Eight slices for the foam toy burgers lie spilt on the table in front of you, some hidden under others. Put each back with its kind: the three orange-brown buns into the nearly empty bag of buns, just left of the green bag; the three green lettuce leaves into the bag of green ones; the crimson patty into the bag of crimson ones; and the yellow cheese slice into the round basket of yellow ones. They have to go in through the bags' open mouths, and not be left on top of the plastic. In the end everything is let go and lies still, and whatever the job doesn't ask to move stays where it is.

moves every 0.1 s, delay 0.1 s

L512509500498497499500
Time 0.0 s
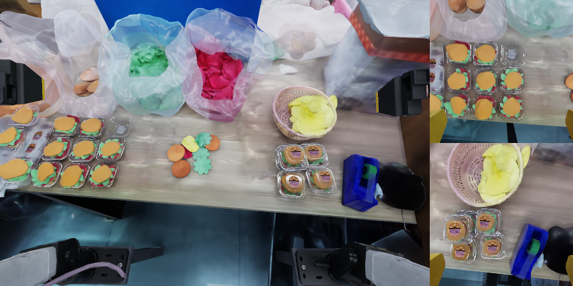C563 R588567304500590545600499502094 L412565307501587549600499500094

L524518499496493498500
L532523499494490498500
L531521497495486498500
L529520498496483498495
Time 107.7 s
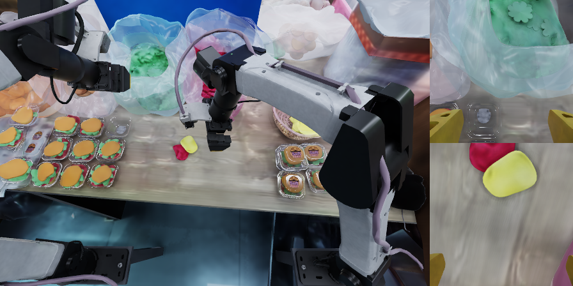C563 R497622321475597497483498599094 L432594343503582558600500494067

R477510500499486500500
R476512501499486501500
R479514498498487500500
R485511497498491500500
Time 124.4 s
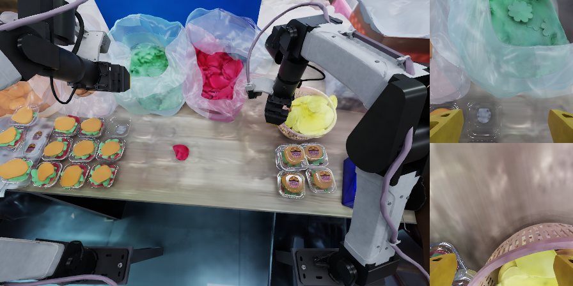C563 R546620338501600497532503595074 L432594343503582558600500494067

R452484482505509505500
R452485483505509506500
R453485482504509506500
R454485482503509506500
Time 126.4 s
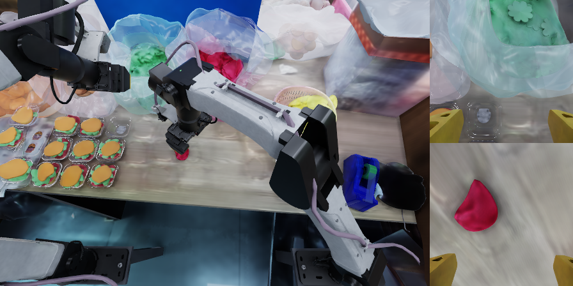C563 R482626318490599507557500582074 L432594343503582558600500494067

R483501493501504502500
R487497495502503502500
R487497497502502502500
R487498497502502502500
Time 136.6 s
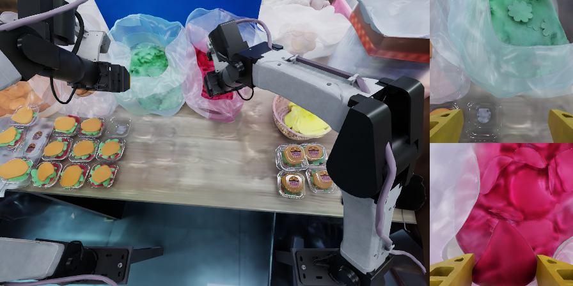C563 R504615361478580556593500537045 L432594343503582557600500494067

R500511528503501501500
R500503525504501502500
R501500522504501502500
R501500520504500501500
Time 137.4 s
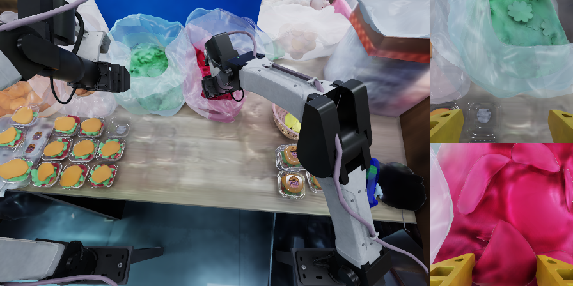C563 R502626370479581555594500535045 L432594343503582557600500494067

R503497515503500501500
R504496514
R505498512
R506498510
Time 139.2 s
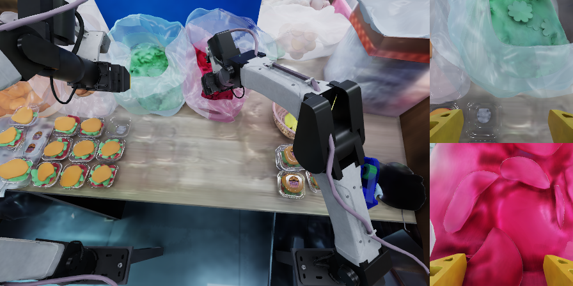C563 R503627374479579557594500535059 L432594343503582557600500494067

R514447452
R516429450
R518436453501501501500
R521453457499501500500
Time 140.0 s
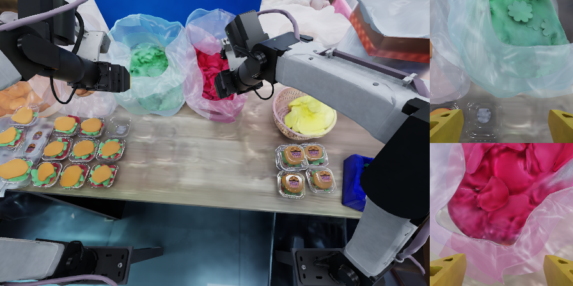C563 R517607351482585550594500535059 L432594343503582557600500494067

R530490480495501499500
R524490480496500499500
R522493478495499499500
R523494478495499499500
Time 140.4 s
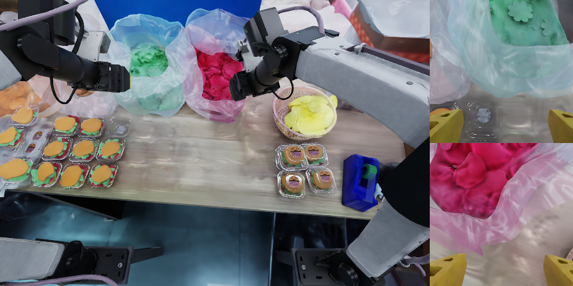C563 R526606348485588546594499533059 L432594343503582557600500494067

R522493482496499499500
R518492482497499499500
R515493483
R513493483498499499500
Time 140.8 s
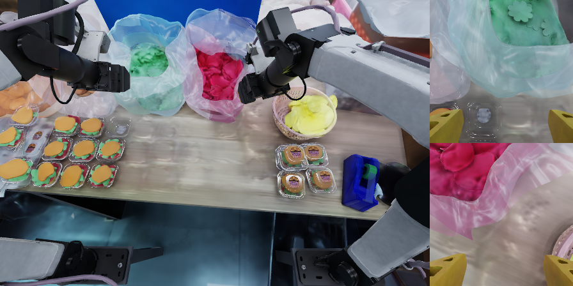C563 R532606345486590542594499533059 L432594343503582557600500494067

R513494484497500499500
R513494485497500499500
R513494485
R511493486
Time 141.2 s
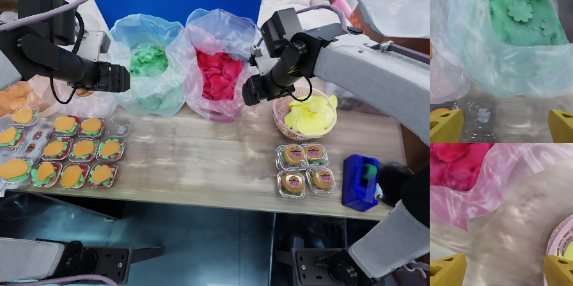C563 R534606343487591540594499533059 L432594343503582557600500494067

R508493486
R506493488
R505494489
R505494489
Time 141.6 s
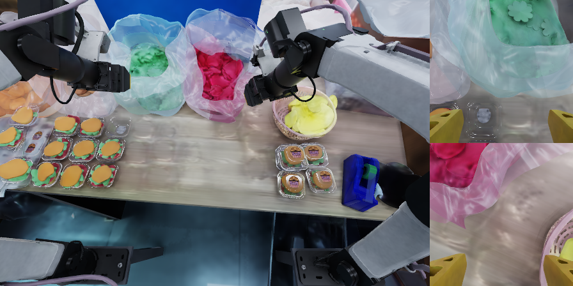C563 R535606343487591540594499533059 L432594343503582557600500494067

R505494489
R504494491
R503497495
R502501497
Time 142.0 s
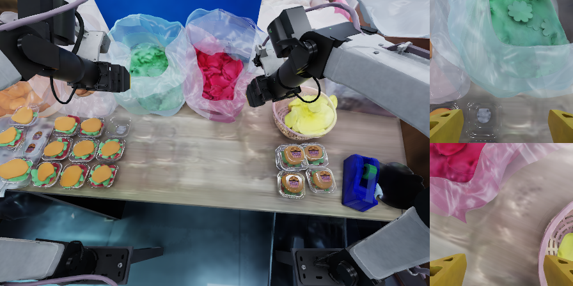C563 R536604340486591540594499533059 L432594343503582557600500494067

R501503498
hold
hold
hold
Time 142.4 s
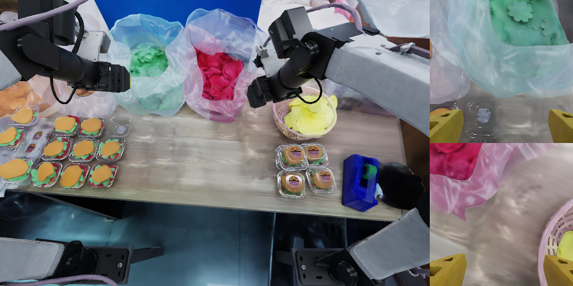C563 R536604340487591539594500533059 L432594343503582557600500494067

hold
hold
hold
hold
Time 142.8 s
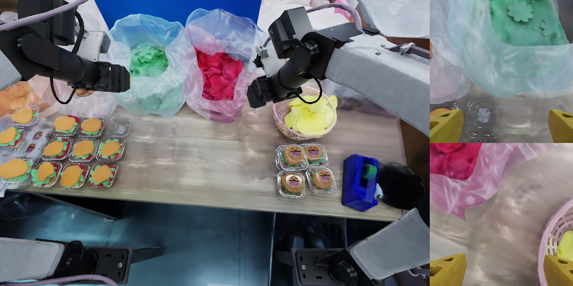C563 R536604340487591539594500533059 L432594343503582557600500494067

hold
hold
hold
hold
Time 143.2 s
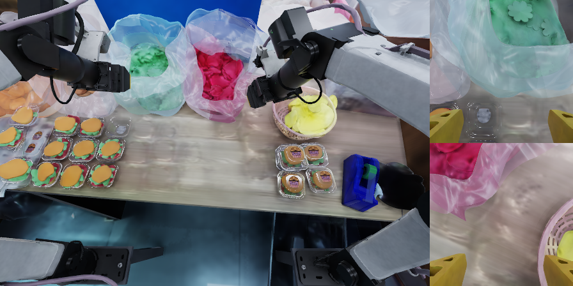C563 R536604340487591539594500533059 L432594343503582557600500494067

hold
hold
hold
hold
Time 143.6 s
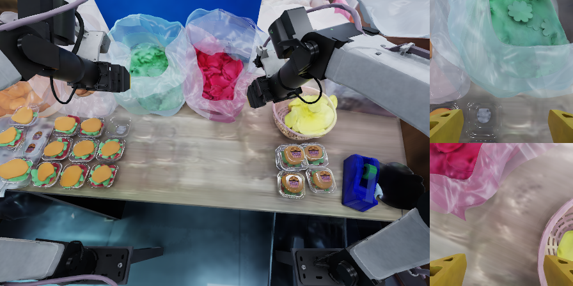C563 R536604340487591539594500533059 L432594343503582557600500494067

done
